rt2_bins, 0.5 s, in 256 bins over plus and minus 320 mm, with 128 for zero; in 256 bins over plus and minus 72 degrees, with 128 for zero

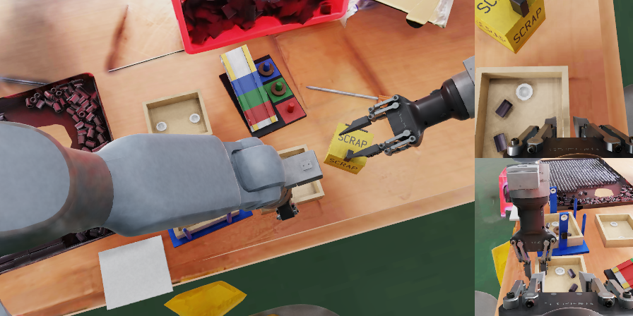R 425 -188 169, 4 82 -57, 100 -5 0, 43. L 381 -84 21, 1 -33 -94, -100 0 -1, 22. Camera 210 80 837, 34 -9 -94, -27 -96 0

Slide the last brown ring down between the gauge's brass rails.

0 128 129 129 128 128 128 148 128 132 138 128 128 128 197
